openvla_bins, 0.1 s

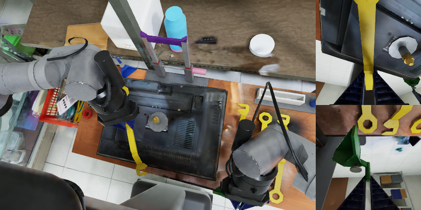R 242 307 642, 6 70 71, 96 15 -23, 11. L -95 75 701, 23 51 83, 96 -27 -10, 18. Camera 854, -20 -25 -95

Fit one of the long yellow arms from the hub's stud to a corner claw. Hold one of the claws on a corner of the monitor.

123 126 132 130 129 127 0 140 134 123 128 127 124 0
